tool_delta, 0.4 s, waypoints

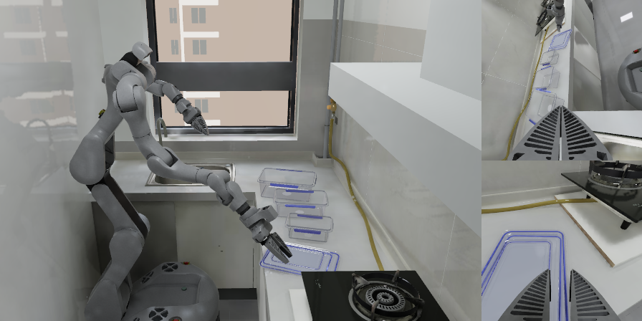R 179 916 1416, 67 69 -27, -38 0 -93, 35. L -183 648 2200, 63 61 -48, -72 69 -8, 0. Base. Camera 978, 0 34 94, 100 0 0

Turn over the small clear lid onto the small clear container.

R500500500500500500501 L500500500500500500500 B519502500
